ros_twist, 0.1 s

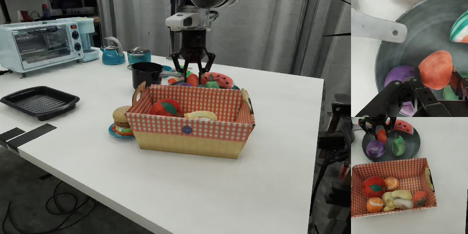R 613 -174 63, -1 4 -100, -93 -36 0, 42. Camera 374 513 316, 35 -81 -47, -92 -40 -1

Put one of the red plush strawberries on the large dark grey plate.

twist: {linear: {x: 0.002, y: -0.001, z: -0.028}, angular: {x: 0.00, y: 0.00, z: 0.00}}
gripper: {position: 0.002}
